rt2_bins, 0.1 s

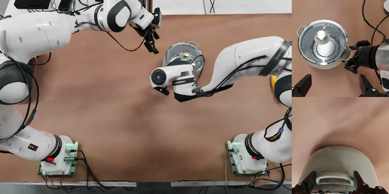R 402 -131 119, 44 -31 -84, 53 85 -3, 73. L 460 -28 336, -9 -49 -87, -100 7 6, 90. Camera -96 20 1060, 36 2 -93, 0 -100 -2

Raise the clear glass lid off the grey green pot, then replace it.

0 123 129 128 128 128 131 162 127 122 126 126 127 124 0
